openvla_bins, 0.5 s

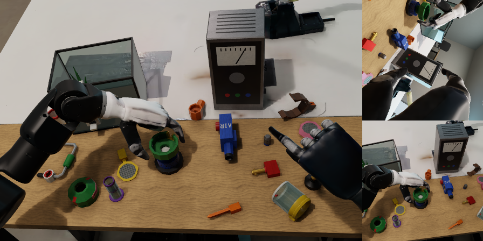R 170 35 625, -54 -27 80, -60 -54 -59, 57, tips -18 66 182, -20 143 190, -26 87 129, -44 91 126, -64 96 121. L -41 60 807, 32 88 35, 91 -39 16, 74, tips 9 81 159, 8 176 161, 19 114 109, 37 109 105, 54 114 103. Camera 710, -14 -63 -76

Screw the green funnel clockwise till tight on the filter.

128 128 128 128 128 128 188 128 127 128 128 128 128 128 128 128 128 128 128 128 128 128 128 128 128 128 129 130 52 128 130 128 129 122 129 128 128 128 128 128 128 128 128 128
